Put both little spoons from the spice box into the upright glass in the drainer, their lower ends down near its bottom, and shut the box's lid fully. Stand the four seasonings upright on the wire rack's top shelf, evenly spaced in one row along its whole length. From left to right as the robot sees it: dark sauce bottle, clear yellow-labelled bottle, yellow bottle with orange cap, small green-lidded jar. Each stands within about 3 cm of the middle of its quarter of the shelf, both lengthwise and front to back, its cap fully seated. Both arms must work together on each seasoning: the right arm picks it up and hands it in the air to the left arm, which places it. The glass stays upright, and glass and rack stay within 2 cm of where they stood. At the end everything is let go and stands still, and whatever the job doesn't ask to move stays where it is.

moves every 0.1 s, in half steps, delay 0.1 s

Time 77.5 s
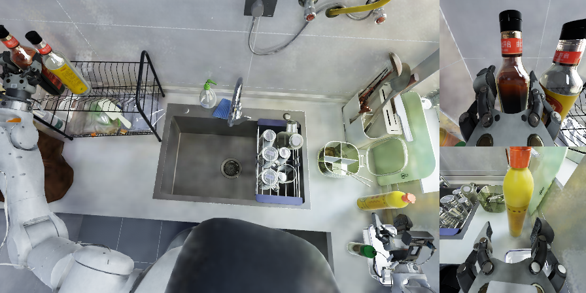C571 R645695256504521598600501495084e595661134 L354634370505479598600501495063e380659236

L496486491516498499490
L496484491518500499490
L497486494512500500490
L497488496506500499490
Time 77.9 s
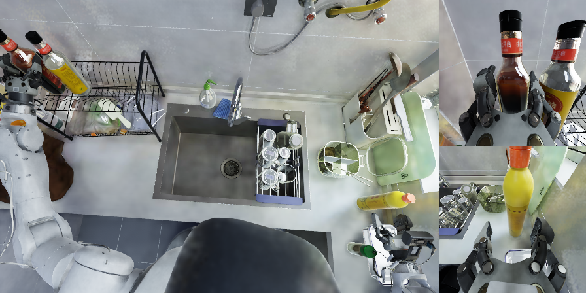C571 R645695256504521598600501495084e595661134 L354634369504472596600501496063e381662236

L498486498
L498484498
L498484498
L498484498
L498486498
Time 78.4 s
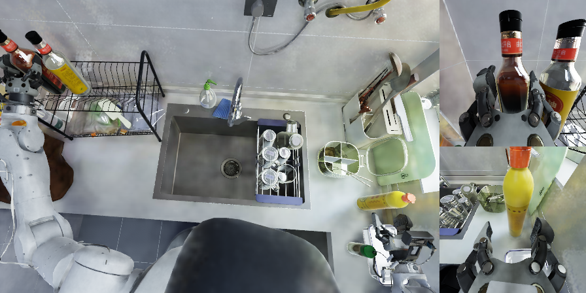C571 R645695256504521598600501495084e595661134 L353633369504471596600501496063e381662236

L500490498
L500494498
hold
hold
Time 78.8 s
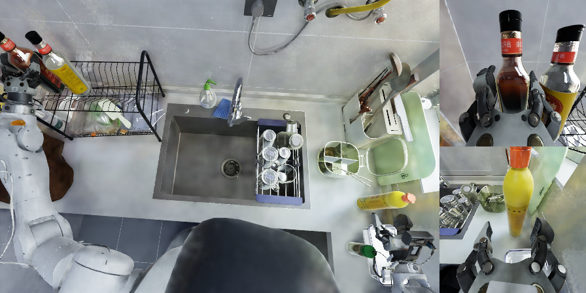C571 R645695256504521598600501495084e595661134 L353632369504470595600501496063e381662236

hold
L502502498
L501506496
L501510494
L503510495
L506506497
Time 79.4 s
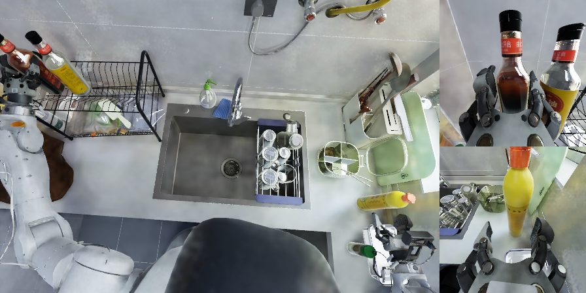C571 R645695256504521598600501495084e595661134 L352633368503470595600500497063e381662235

L506504497
L506506497
L505508495
L506506497
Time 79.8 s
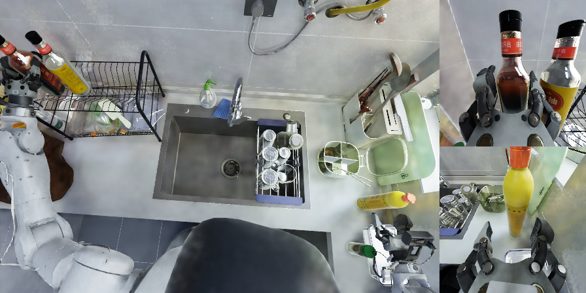C571 R645695256504521598600501495084e595661134 L352634367503470595600500497063e381663235

L506506499
L506508499
L506508501
L506512501
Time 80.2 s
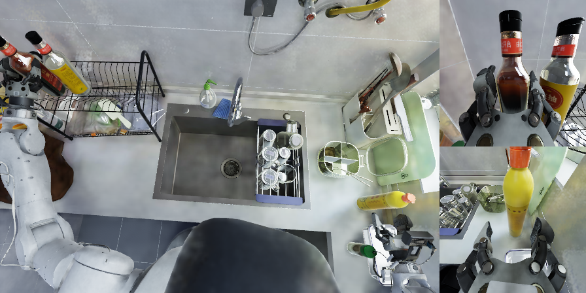C571 R645695256504521598600501495084e595661134 L352635367504469595600501496063e381663234

L504514501
L504512501
L502512502
L500512502
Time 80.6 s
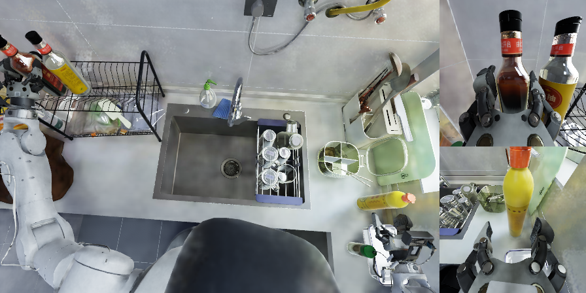C571 R645695256504521598600501495084e595661134 L353635367504468595600501496063e382663234

L500512502
L500512502
L500512500
L500510500
L500510500
L500510500
L500508500
L500508500
L500506502
L500506502
L500506500
L500506500
L500506502
L500504500500500500515
L500504500500500500515
L500504500500500500513
hold
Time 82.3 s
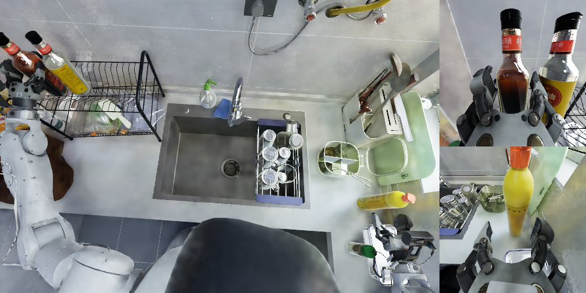C571 R645695256504521598600501495084e595661134 L354636367504469595600501496075e382664234

L498496500
L498496500
L500496500
L500494488
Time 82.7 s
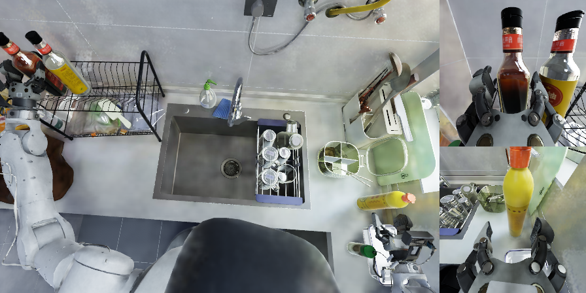C571 R645695256504521598600501495084e595661134 L353637367504469595600501496076e382664234

L499494476
L503494471
L505494471
L505496481
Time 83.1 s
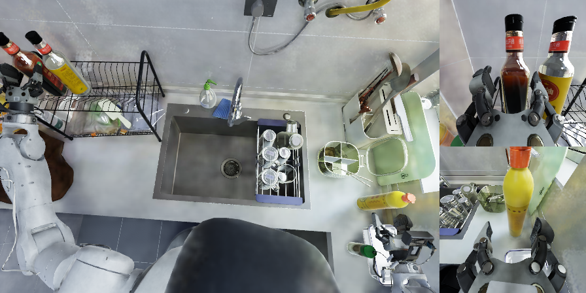C571 R645695256504521598600501495084e595661134 L352636362504469595600501497076e382665231

L505496481498500500500
L505496475
L504494469
L502498469498498500500
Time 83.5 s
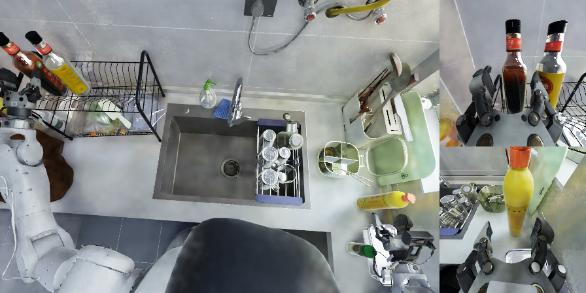C571 R645695256504521598600501495084e595661134 L352636358503470595600501497076e382666226

L504496469
L504494479
L502500479498498500468
L503504475496498501468
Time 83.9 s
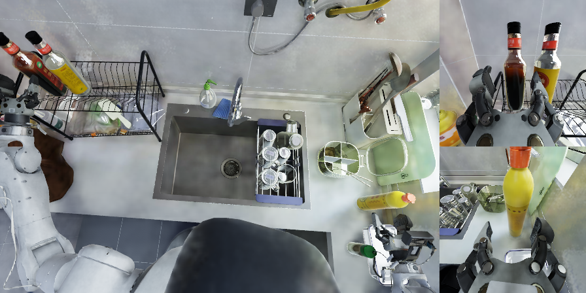C571 R645695256504521598600501495084e595661134 L352637353502471596600501498071e383668221

L503506471496498501478
L501506471496498501495
L501506471496498501500
L501506471496498499500
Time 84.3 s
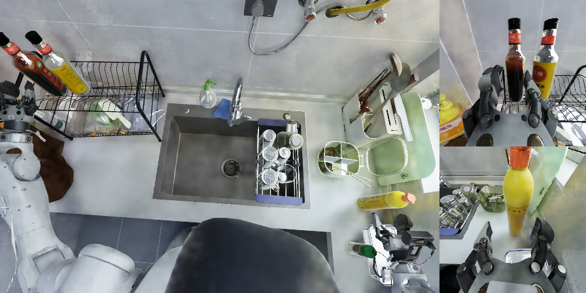C571 R645695256504521598600501495084e595661134 L352639348501475597600501500045e384669216

L503506471496496499500
L503504471
L505500481
L499504484496498501500
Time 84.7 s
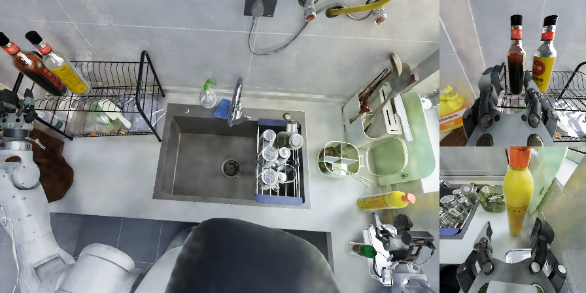C571 R645695256504521598600501495084e595661134 L351641342498477597600501502045e386670210

L498508480
L495512474496498501500
L495514474496498501500
L498512476496498501500
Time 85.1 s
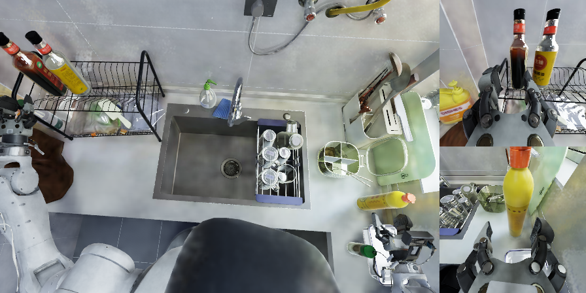C571 R645695256504521598600501495084e595661134 L349643338496480598600501504045e387671207

L498512476496498501500
L498512476494498501500
L496512476494498501500
L499504486
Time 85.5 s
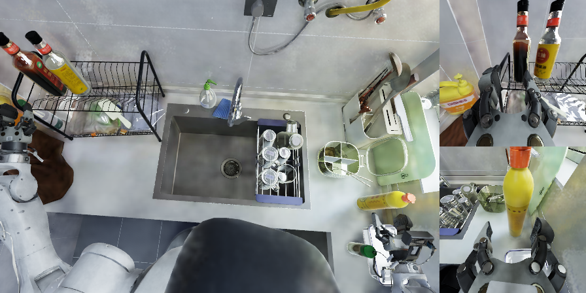C571 R645695256504521598600501495084e595661134 L348647334494484599600501506045e388671203

L498508490498498500500
L496514491496498499500
L490520488494498499500
L490518488496498501500
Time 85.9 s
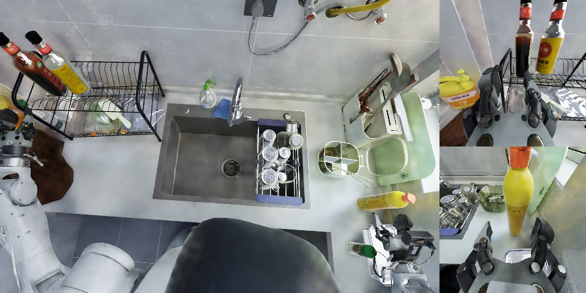C571 R645695256504521598600501495084e595661134 L346650331493487599600501507045e389671201

L488522488496496499500
L483526487494496499500
L481526487492496500500
L484520489494496499500
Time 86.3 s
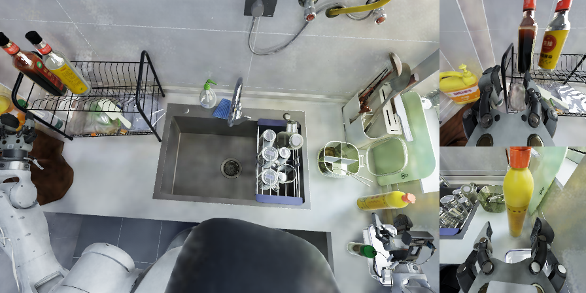C571 R645695256504521598600501495084e595661134 L344654329491491599600501509045e389671199

L487522494
L487528498496496499500
L488532502494496499500
L489530504494498499500
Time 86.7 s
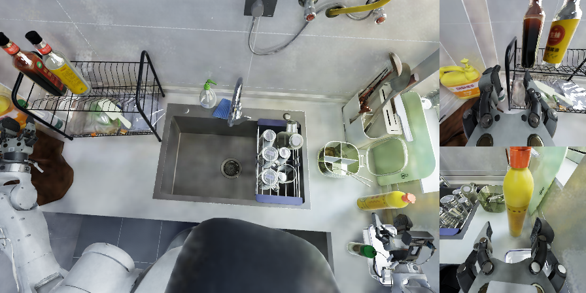C571 R645695256504521598600501495084e595661134 L342658329489494599599502511045e389671199

L487530505494498499500
L489528504494496499500
L491528504494496499500
L491528504494498499500
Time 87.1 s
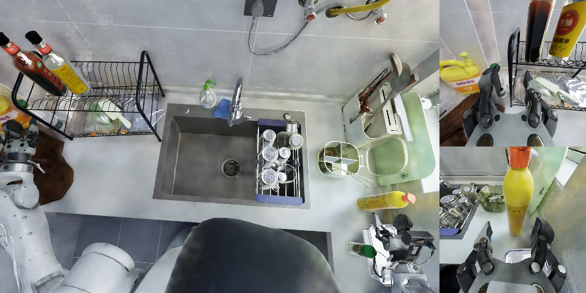C571 R645695256504521598600501495084e595661134 L340664329487498599599502513045e389671199

L491526506496498499500
L496524509496498499500
L498520509
L497518507496498499500
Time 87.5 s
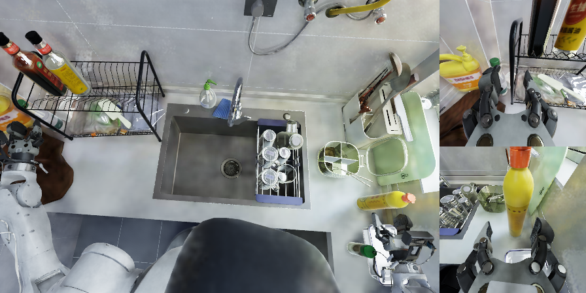C571 R645695256504521598600501495084e595661134 L338669330486502599599502514045e389671200

L497516507
L499514506
L499514504498498498500
L497512505
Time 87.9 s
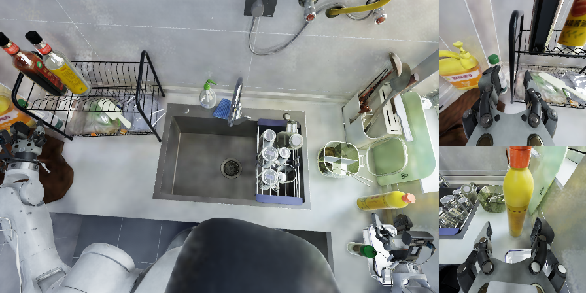C571 R645695256504521598600501495084e595661134 L338672332485504599599502515045e389671202

L499510504
L499510504498498500500
L499510504
L499510504
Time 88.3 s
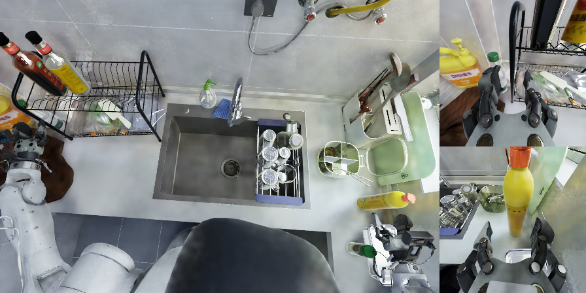C571 R645695256504521598600501495084e595661134 L338674332484505599599502516045e389671202

L496510503498500498500
L498508502
L499508504498498500500
L499510504
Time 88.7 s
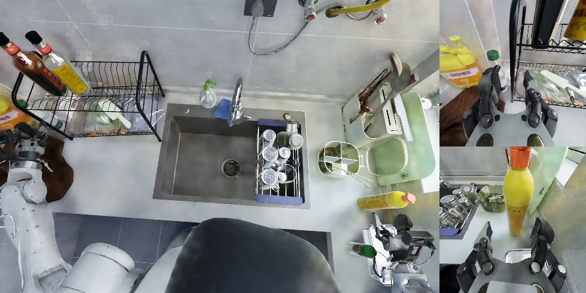C571 R645695256504521598600501495084e595661134 L338676333484507598599502516045e389671203

L499510504498498498500
L499508504
L499508504
L498506502
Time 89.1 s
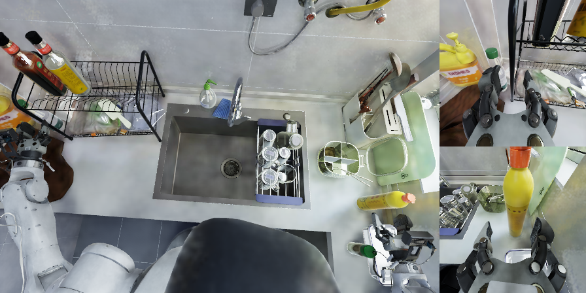C571 R645695256504521598600501495084e595661134 L338678334483508598599501517045e389672203

hold
hold
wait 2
L498500509
L497500515
